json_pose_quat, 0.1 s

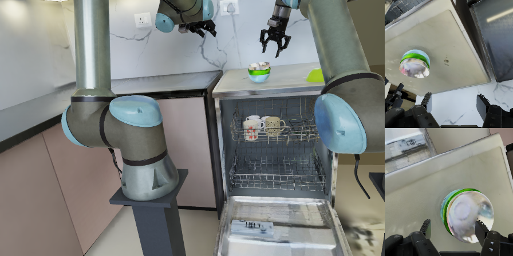R 834 -12 -488, 16 29 -94, 36 87 33, 66. L 753 264 -365, 68 -36 -64, 47 88 0, 66. Camera -564 -4 -329, 90 28 -34, 25 -96 -12
{"right": {"position": [0.834, -0.012, -0.488], "rotation": [0.051, 0.195, 0.967, 0.158], "gripper": 0.066}, "left": {"position": [0.753, 0.264, -0.365], "rotation": [0.415, 0.220, 0.877, -0.103], "gripper": 0.066}}

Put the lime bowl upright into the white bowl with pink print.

{"right": {"position": [0.833, -0.014, -0.478], "rotation": [0.053, 0.195, 0.966, 0.159]}, "left": {"rotation": [0.415, 0.220, 0.877, -0.102]}}
